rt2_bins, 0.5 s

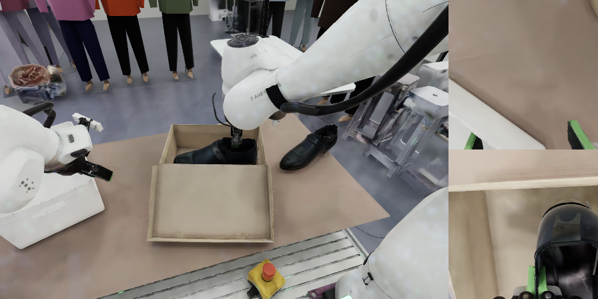R 468 -202 127, 17 -5 -98, -94 28 -18, 4. L 465 227 103, 41 -19 -89, -52 -85 -7, 83. Camera -83 2 617, 72 -22 -66, -28 -96 1

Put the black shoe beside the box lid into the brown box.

0 125 129 103 128 128 128 255 128 128 128 128 128 128 0
